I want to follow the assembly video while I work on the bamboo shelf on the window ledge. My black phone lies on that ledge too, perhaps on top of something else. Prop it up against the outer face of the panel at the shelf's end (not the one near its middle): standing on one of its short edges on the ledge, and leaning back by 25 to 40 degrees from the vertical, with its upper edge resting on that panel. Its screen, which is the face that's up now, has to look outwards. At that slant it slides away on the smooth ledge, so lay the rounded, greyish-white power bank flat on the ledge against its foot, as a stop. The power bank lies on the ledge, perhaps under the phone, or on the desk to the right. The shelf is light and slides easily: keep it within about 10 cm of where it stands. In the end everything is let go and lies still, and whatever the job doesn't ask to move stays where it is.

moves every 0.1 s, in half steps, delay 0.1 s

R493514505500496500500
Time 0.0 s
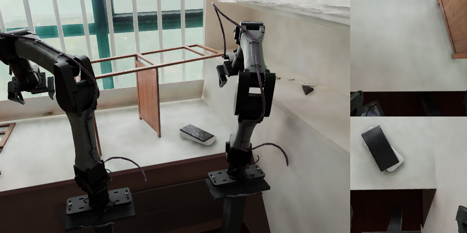C529 R552605504489588545597499524090 L380608477493590544596494528090

R486528512500494500500
R473552523498488500500
R464564530498484500500
R474544527502488500500
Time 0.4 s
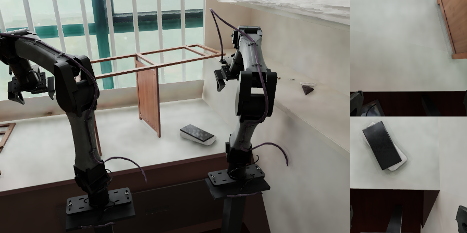C529 R550611505487590542596500529090 L380608477493590544596494528090

R473542531504488499500
R470546537506488499500
R462566539502484500500
R473546531502490502500
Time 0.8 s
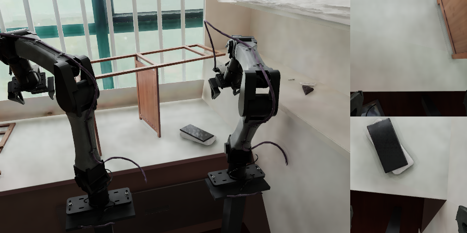C529 R545620509484590540593500537090 L380608477493590544596494528090

R473544535504490501500
R468548538504486501500
R460568539502482502500
R467554532502486502500
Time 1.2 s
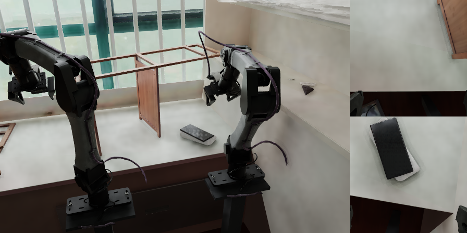C529 R541630513482591538590500543090 L380608477493590544596494528090

R465550534504484501500
R460548539506482501500
R454566540502478502500
R464554530502482502500
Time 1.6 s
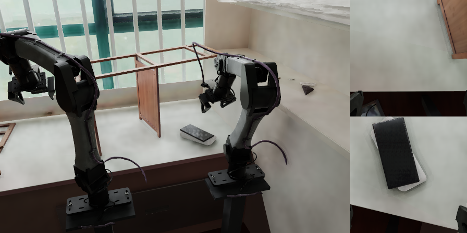C529 R536639517480591536587500549090 L380608477493590544596494528090

R465550532504482501500
R459550535505480503500
R451564536503478504500
R460556527501480504500
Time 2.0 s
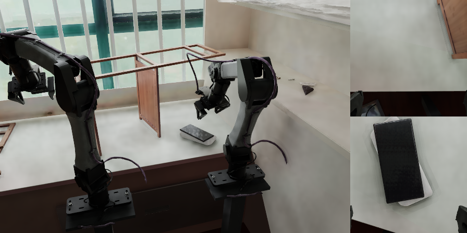C529 R533647522479591534584499555090 L380608477493590544596494528090

R462544525503482504500
R463532522505482505500
R464534518503484504500
R469534511501486504500
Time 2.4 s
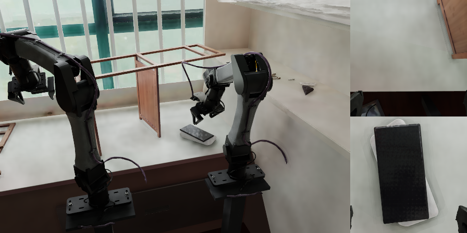C529 R528657526477592532579499561090 L380608477493590544596494528090

R473528509499486504500
R476520504499488504500
R478518502499490504500
R478518500499490504500
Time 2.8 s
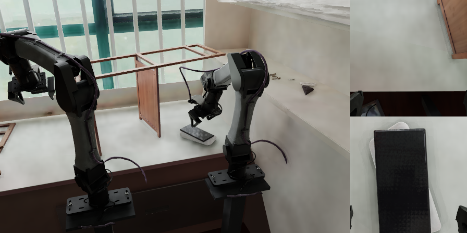C529 R526661528476592532577498564090 L380608477493590544596494528090

R478520500497490505500
R479524497494490503500
R479524495494490503500
R481516493497490505500
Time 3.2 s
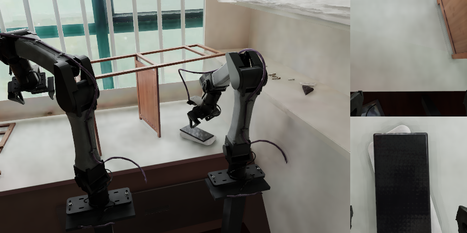C529 R525663530475592531576498565090 L380608477493590544596494528090

R483508493497492505500
R485506492497494505500
R486508490497494505500
R486508490497494505500
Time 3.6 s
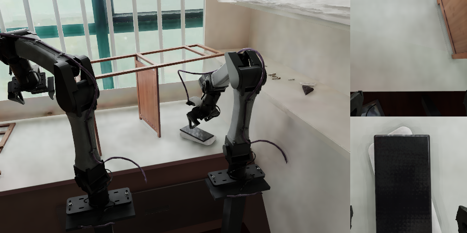C529 R524663530475591532575498566090 L380608477493590544596494528090

R488508488496494503500
R488508488494494503500
R488508488494494503500
R488508488494494503500
R488508488494494503500
R488508488494494503500
R488508488494494503500
R490508488494494503500
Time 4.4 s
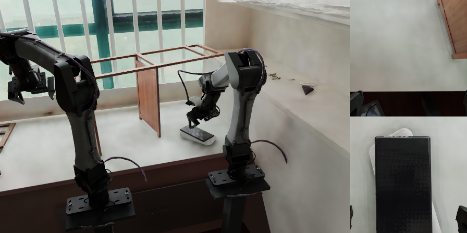C529 R524663530474591531574498567090 L380608477493590544596494528090

R494506491
R497504492
R499504492
R499504494
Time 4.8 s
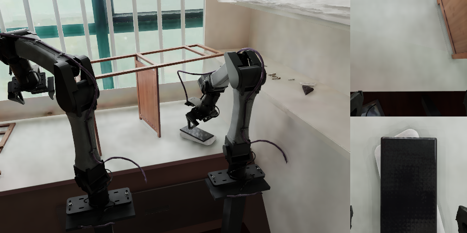C529 R522664530472591530573500568090 L380608477493590544596494528090

R501504494
R501504494
R501504494
R501504494
R501504494
R501504494
R501502494
R501502496
hold
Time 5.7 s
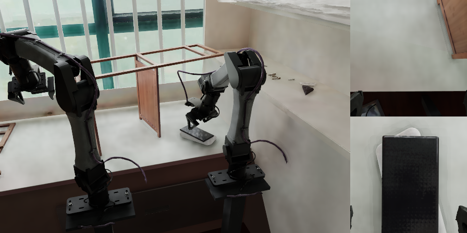C529 R522664529472591529573500568090 L380608477493590544596494528090

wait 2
R503520504
R503536508
R504538512
R503530516
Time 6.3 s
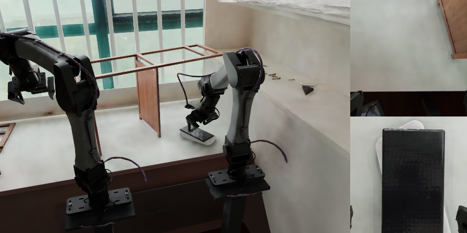C529 R523668528473593526573502569090 L380608477493590544596494528090

R498518523509502503500
R498508523509502503500
R497510521509502503500
R499510518506504501500
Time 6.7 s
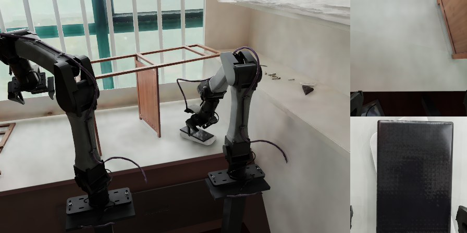C529 R522672529472592526572502569090 L380608477493590544596494528090

R499514516506504501500
R498510514
R498510514
R497510517
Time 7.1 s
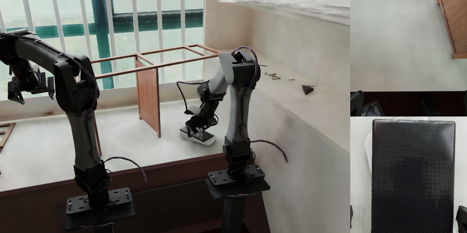C529 R522675530472592527572502569090 L380608477493590544596494528090

R496512515
R498508512
R500502510
R500498512
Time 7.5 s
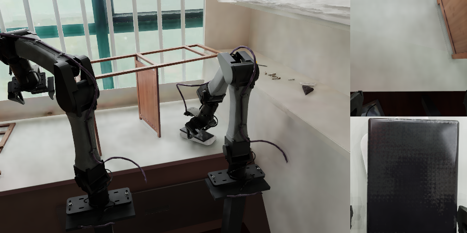C529 R522677530472592527572501569090 L380608477493590544596494528090

R500498510
R499498508
R499498508
R501498508
R501498508
R501498508
R501498508
R501498508
R501498508
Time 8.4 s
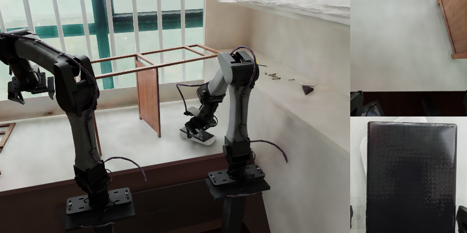C529 R522676531472592528572501569090 L380608477493590544596494528090

R501500506
R503500504
hold
hold
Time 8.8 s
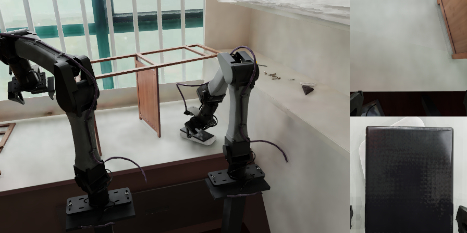C529 R521676531472591529573501568090 L380608477493590544596494528090

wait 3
R502500502500500498460
R500500502500500500460
R500500500500500500460
R500500500498500500460
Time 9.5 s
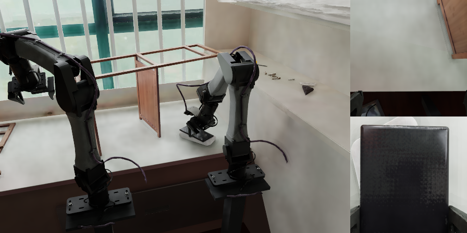C529 R522676532473591530573500568072 L380608477493590544596494528090

R500500498498500500460
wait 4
R500484500
R500470498
R500442500
R498416502
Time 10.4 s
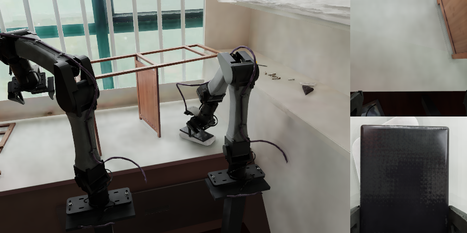C529 R522676531473592528573501568072 L380608477493590544596494528090

R476418488504494501490
R453434471506488499490
R446460458502486498490
R443478453500486498490
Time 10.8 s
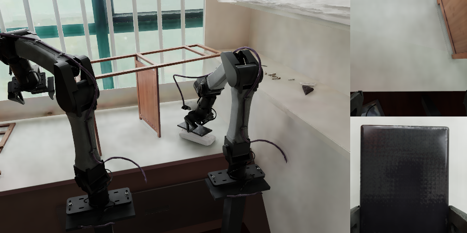C529 R518668527473593525570501571072 L380608477493590544596494528090

R448486454504490499490
R443488453507488503490
R438488454507488505490
R431486463509488507490
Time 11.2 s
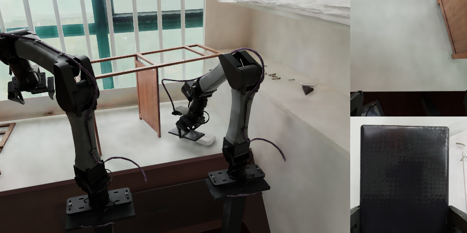C529 R509669517473594519563502578072 L380608477493590544596494528090

R426484470512490508490
R422484472512490510490
R421486475512492510490
R421488477512492510490
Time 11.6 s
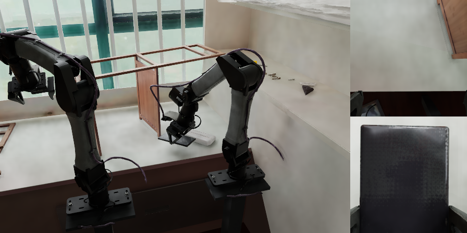C529 R498670508471594517555502583072 L380608477493590544596494528090

R417490479510492509490
R412490482510492509490
R407486489510494511490
R398476495512494514490
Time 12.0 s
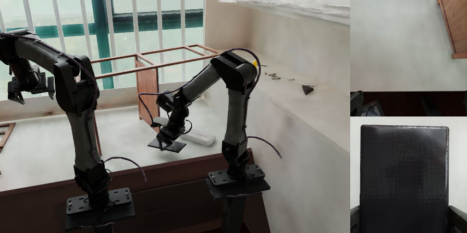C529 R487672500470594514548502588072 L380608477493590544596494528090

R392474500512494514490
R392474500511494514490
R392474500510494512490
R392474500510494512490
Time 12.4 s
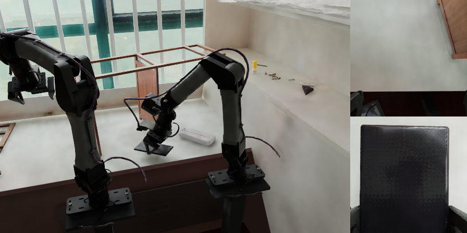C529 R474673495468594513542502591072 L380608477493590544596494528090

R395474501508494511490
R401486500508494511490
R413494502508496509490
R436496503507498507490
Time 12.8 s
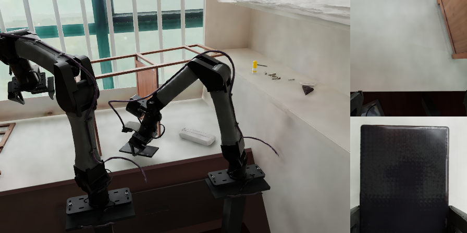C529 R459673493466593513538501593072 L380608477493590544596494528090

R455500510506500509490
R468502515506502511490
R471506519508502511490
R474510516508502511490
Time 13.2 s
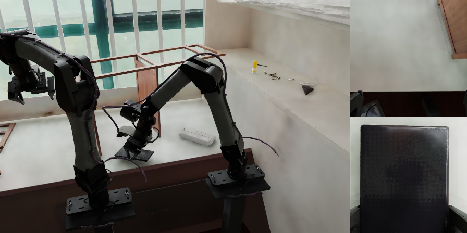C529 R456677492467594512537501593072 L380608477493590544596494528090

R478510516508502509490
R482506513506502509490
R482504513506500509490
R482504511506500509490
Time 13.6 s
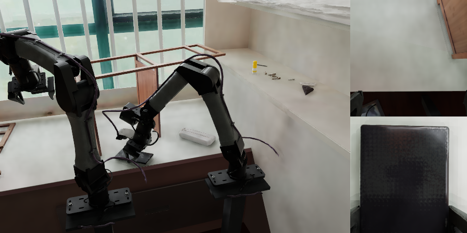C529 R455681492466593513537501593072 L380608477493590544596494528090

R484506511506500509490
R484506511506500509490
R488506510505500507490
R491506510
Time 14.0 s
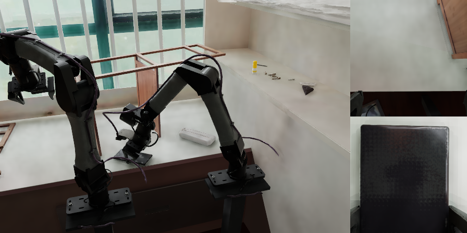C529 R453681493464592513537501593072 L380608477493590544596494528090

R495506507
R497506507
R497506507
R497506507
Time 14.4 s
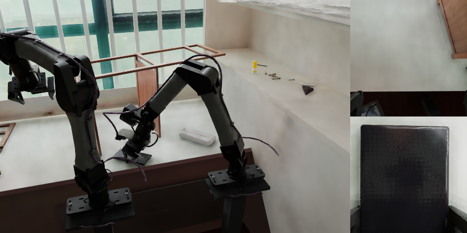C529 R453681493463592514537501593072 L380608477493590544596494528090

R499506506
R499506506
R499506506
R499506506
R499506506
R499506506
R501506506
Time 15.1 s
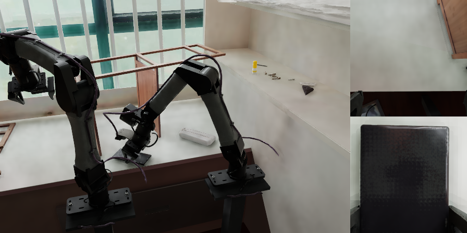C529 R453681493462591514537501593072 L380608477493590544596494528090

R503506504
R503506504
R505506503
R505508503501500496519
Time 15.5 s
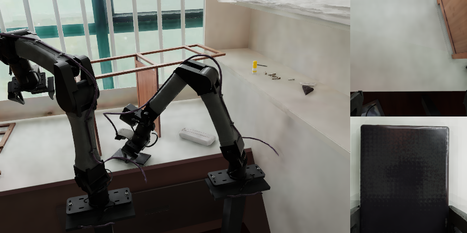C529 R452681493461591514537501593072 L380608477493590544596494528090

R505506503501500496519
R505506503501500496517
R506508499
R506508499
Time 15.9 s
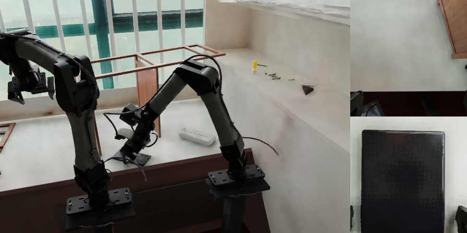C529 R452681494461591515537500593089 L380608477493590544596494528090

R506508499
R510492498
R513476496
R523450494
R529422491
R550422506500500500500
R561430524
